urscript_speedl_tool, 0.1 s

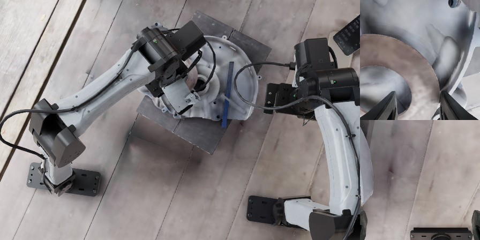R 260 859 161, -1 100 3, 99 1 -15, 97. L -36 905 235, 2 100 2, -79 3 -62, 41. Camera 1066, 0 99 15, 100 0 0

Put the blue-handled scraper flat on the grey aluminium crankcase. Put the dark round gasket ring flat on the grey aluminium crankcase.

speedl(in_tool([0.002, -0.005, 0.002, 0.05, 0.00, 0.00]), a=5) # right
rq_move(0) # right
speedl(in_tool([0.002, 0.002, -0.001, 0.00, -0.03, -0.04]), a=5) # left
rq_move(145) # left
